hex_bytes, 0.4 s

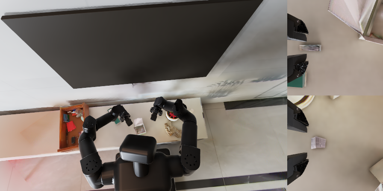R 108 1404 415, -1 100 0, -93 -1 37, 48. L -196 1405 360, -1 100 0, -81 -1 -59, 30. Camera 1456, -1 92 40, 100 1 0

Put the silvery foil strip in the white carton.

8008067FF8008008006948788039437F7802805A40
